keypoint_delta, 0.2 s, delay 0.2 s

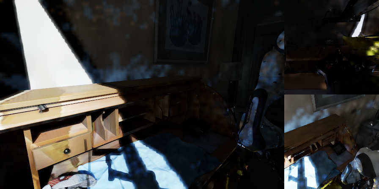R 532 579 643, -2 100 3, -78 0 -63, 7. Camera 722, 0 22 98, 100 1 0

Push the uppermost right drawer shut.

R513514478499501506493501499
